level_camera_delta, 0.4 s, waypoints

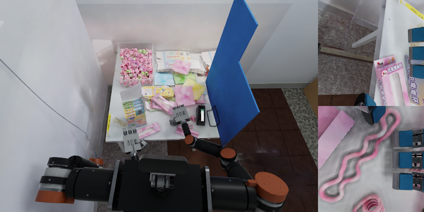R 162 1301 631, 20 98 -6, -35 2 -94, 25, tips -99 -67 135, -95 -105 131, -68 -119 127, -43 -136 124. L -136 1240 437, -7 99 11, -70 -12 71, 78, tips -102 53 142, -120 148 144, -91 163 142, -61 175 139. Camera 1311, 1 86 50, 100 -2 0

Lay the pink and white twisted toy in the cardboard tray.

R499501501497499501488t500498499i503504497m509516486r509516486 L500500500500500500499t500500500i500501500m500501500r500500500
